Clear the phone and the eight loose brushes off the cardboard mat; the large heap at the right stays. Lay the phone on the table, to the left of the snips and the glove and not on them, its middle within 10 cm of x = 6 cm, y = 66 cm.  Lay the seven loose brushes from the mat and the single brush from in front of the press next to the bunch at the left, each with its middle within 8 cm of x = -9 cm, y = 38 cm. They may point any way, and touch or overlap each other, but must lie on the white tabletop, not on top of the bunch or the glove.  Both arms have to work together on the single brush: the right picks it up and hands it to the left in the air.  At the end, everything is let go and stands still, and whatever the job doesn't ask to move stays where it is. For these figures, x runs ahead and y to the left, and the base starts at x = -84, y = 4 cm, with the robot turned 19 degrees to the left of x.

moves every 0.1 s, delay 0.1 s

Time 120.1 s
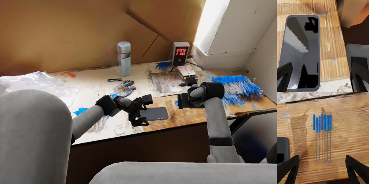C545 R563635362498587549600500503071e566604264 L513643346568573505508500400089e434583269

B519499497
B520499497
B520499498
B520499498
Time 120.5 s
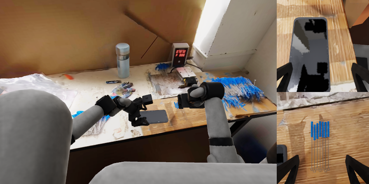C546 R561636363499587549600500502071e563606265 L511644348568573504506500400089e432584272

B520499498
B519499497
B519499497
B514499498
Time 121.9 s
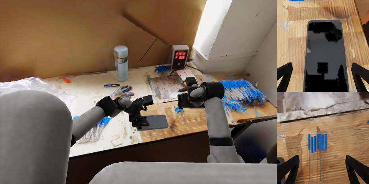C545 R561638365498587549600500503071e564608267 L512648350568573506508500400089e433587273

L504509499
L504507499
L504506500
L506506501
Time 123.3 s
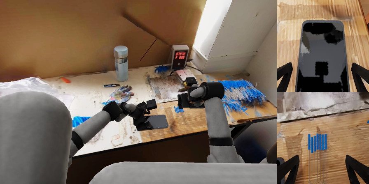C545 R561638365498587549600500503071e564608267 L517654349568573506510499400089e437591273

L507507500
L504504500
L502502500
L500501500500500500476
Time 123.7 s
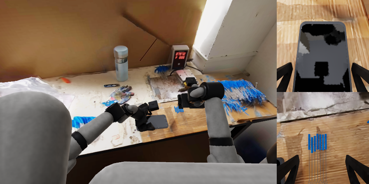C545 R561638365498587549600500503071e564608267 L519656349568573506510499400089e440592273

L500501500501500501476
L500500500501500501486
L500501500500500500486
L500501500500500500486
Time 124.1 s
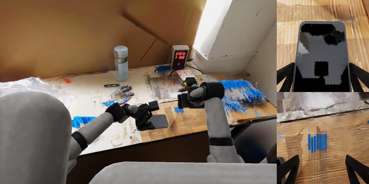C545 R561638365498587549600500503071e564608267 L519656349568573507510500400080e439592273

L499492500
L499483500
L500470500
L502459500
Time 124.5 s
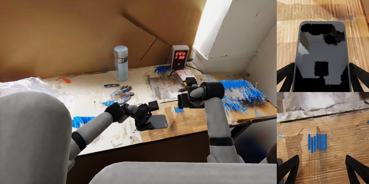C545 R561638365498587549600500503071e564608267 L518654348567574507510499401080e438591273

L502469502
L501487501
L500498498
L500499498
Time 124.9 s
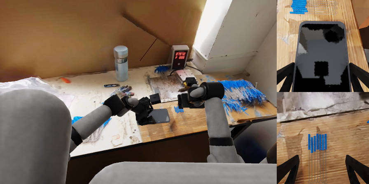C545 R561638365498587549600500503071e564608267 L519644350568573508510502401080e436588274

L500499498
L500499498
hold
hold
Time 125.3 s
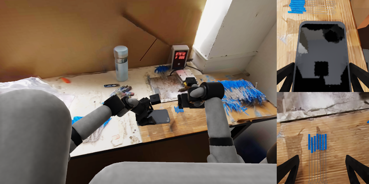C545 R561638365498587549600500503071e564608267 L519644349568573507510501400080e436588274

hold
hold
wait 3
L494500503500497500490
L488500506500494500490
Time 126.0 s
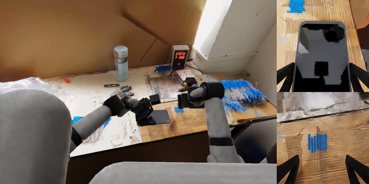C545 R561638365498587549600500503071e564608267 L519644349568573507510500401080e435588274

L476500512500489501490
L472498516501485500490
L478499512501489500490
L478500511501489500490
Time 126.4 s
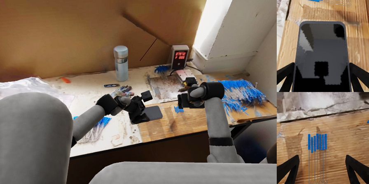C545 R561638365498587549600500503071e564608267 L509644354565574516525499403080e433588271

L474498513501486500490
L473499514502487501490
L474501512501487501490
L472498515501485500490
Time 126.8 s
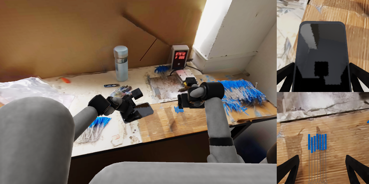C545 R561638365498587549600500503071e564608267 L498645358561574527541499409080e431589267

L475497514502487500490
L475498514502487500490
L473499514501486500490
L474499514501487501490
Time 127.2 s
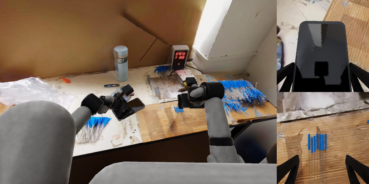C545 R561638365498587549600500503071e564608267 L487644364555574539558499419080e431591265

L476500513501487500490
L472499516501485500490
L473499515501487501490
L474499514501487500490
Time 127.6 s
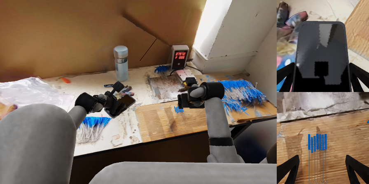C545 R561638365498587549600500503071e564608267 L476644369546574549572500431080e432593263

L471499515501485500490
L473500514501486501490
L474499514501486500490
L472499516501485500490
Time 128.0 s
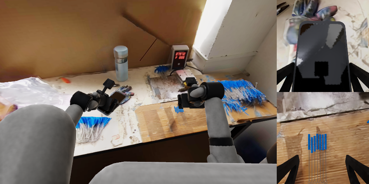C545 R561638365498587549600500503071e564608267 L464644374536574556584500446080e435595263

L473498515501487501490
L474497516501487501490
L470497517501485500490
L473494517502487501490
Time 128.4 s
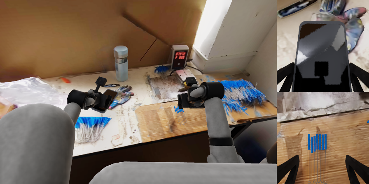C545 R561638365498587549600500503071e564608267 L453645379525575562593500463080e439597265

L473495516501487501490
L470497517501485501490
L472493518502486501490
L473494517501486501490
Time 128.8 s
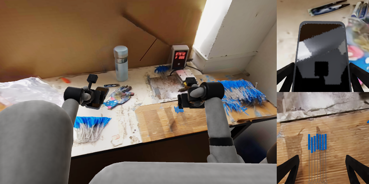C545 R561638365498587549600500503071e564608267 L441644384513574566598500481080e443598270

L470497517501485501490
L473493517502487502490
L472499516501489502490
L473505517501489502490
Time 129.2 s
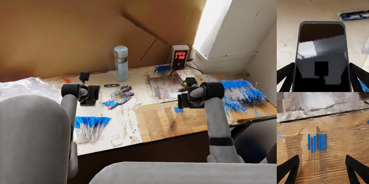C545 R561638365498587549600500503071e564608267 L430645389501575566600499500080e447597276

L477501515502492503490
L487504511502496502490
L491508510503499502490
L490509509502499502490
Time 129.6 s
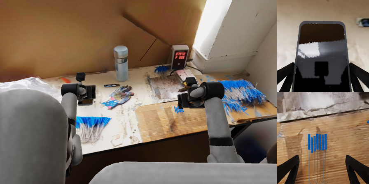C545 R561638365498587549600500503071e564608267 L423649392495575566600499509080e449594282

L492508506
L496501507
L498498508
L498499508502500502490
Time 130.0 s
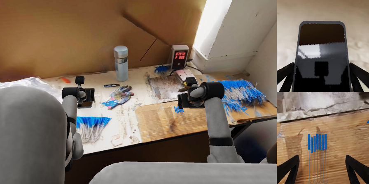C545 R561638365498587549600500503071e564608267 L421655392494576565599500510080e449592285

L498501507
L498503505
L498501504
L499502503
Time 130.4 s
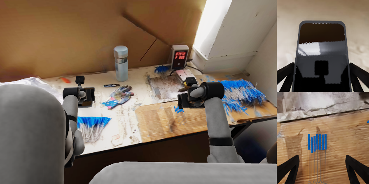C545 R561638365498587549600500503071e564608267 L420656394493575566599500510080e450591287

L499503502
L499502501501501501514
L500502500501501501511
L500500501501500501509
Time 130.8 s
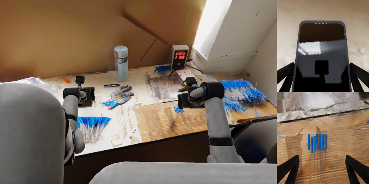C545 R561638365498587549600500503071e564608267 L420656395493574567600500510084e450590287

hold
hold
hold
hold
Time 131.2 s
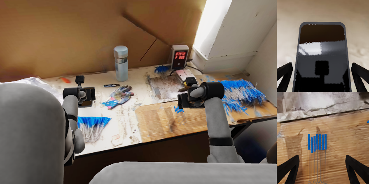C545 R561638365498587549600500503071e564608267 L420656395493574567599500510089e450590287

hold
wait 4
R499503501 L499492500
R498506501 L500483499
R495512502 L505474494498501495496
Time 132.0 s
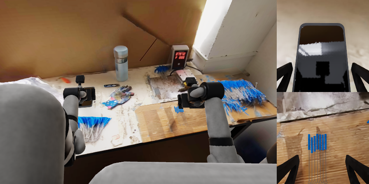C545 R561638365498587549600500503071e564608267 L420654395493573568600501510089e450591286

R494519501 L508471488497502491500
R493522502499499500500 L514476482496503485490
R494523503 L518486476495504482493
R495520506 L521491474494505481489
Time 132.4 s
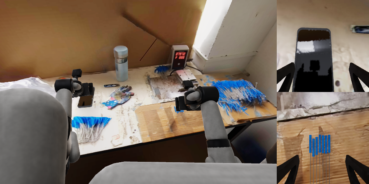C545 R559645366498587549600500504071e564608266 L424643391505576565599488507080e447593282

R497516506 L519490477495504482493
R497510504 L513491485497503488500
R498505504e493500502 L511492489497502490492
R497503505e493500502 L513493488497503489492
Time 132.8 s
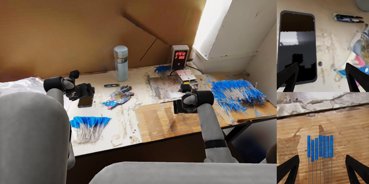C545 R559651367499588548600499503071e563608267 L430640384522577560595469505069e445594278

R496505504 L510492490498502490500
R498505502 L508494491498502493500
R498503502 L508495492498502494500
R498501503 L507496494499502494500
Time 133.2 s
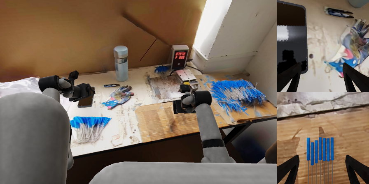C545 R559653368499588548600499503071e562608267 L433638380531576557591460504062e444594277

R498502503 L505495495499501495500
R498502502 L506496494499501494500
R498502502 L508495494499502494500
R498502502 L507496494499502495500
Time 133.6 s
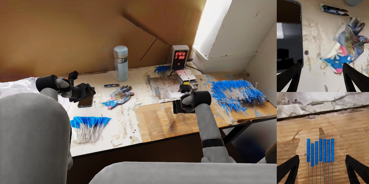C545 R558653368499588548600500503071e561608267 L435636378536575556589455504062e444594277

R498501502 L504496496499501496500
R498500502 L502497498e494498498
R499500502 L503498499e494498498
R499501502
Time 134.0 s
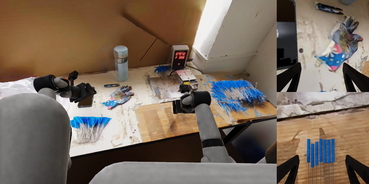C545 R558653369499588548600500503071e561608267 L436635378539573556587451503062e443594276

hold
hold
hold
hold
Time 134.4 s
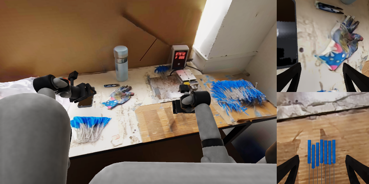C545 R558654369498588548600500504071e561608268 L437635377539574555587451503062e442594276

hold
hold
hold
hold
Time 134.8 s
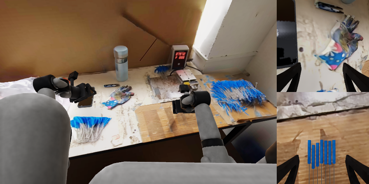C545 R558654369498588548600500504071e561608268 L437635377540574555587451503062e442594276

hold
R500503501
R499506503
R499507504
R500507504
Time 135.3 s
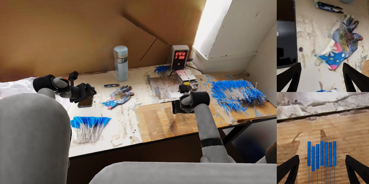C545 R558655370498588548600500504071e561607268 L437635377540574555587451503062e442594276

R500503503500500501495
R500501500500500501495
R500500500500500500492
R501500500500500500492
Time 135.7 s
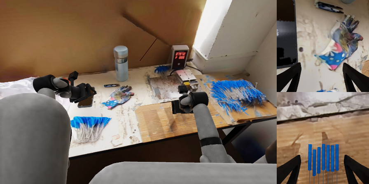C545 R557657371497588548600501504065e561607269 L437635377540574555587451503062e442594276

R501500500500500500492
R501500500500500500492
R501500500500500500492
R501500500500500500492
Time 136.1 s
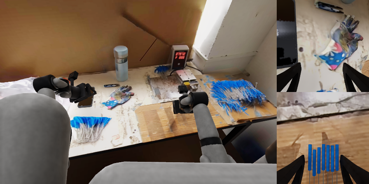C545 R557657371497588548600501505052e561607269 L437635377540574555587451503062e442594276

R500500500500500500492
R500500500500500500492
R500500500500500500492
R500500500500500500492
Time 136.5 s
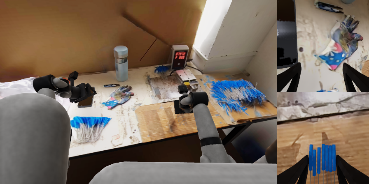C545 R557656371497588548600501505040e561607269 L437635377540574555587451503062e442594276

R500500500500500500492
R500500500500500500492
R500500500500500500495
R500500500500500500495
